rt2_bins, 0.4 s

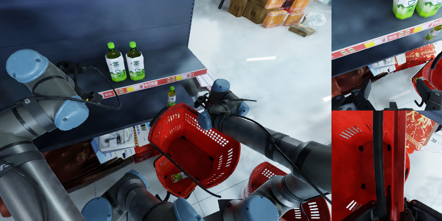R 452 -196 737, -2 2 -100, 74 -67 -3, 8. L 371 369 1024, 45 0 -89, 1 -100 1, 88. Camera -63 72 1517, 63 -3 -78, -2 -100 3

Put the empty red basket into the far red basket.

0 103 86 148 127 128 70 255 128 128 128 128 128 128 0
